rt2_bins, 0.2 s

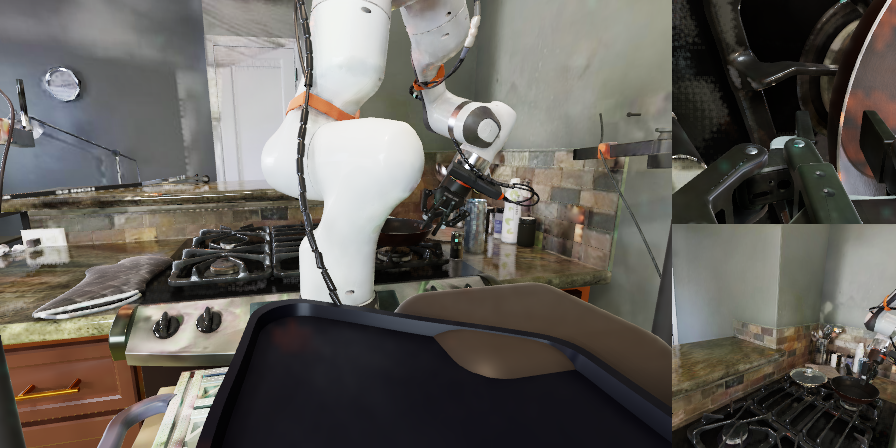R 367 -323 89, 14 46 -87, 25 84 49, 31. Camera -488 90 295, 96 -18 -20, -18 -98 -2

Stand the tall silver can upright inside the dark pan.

0 128 128 128 128 128 128 162
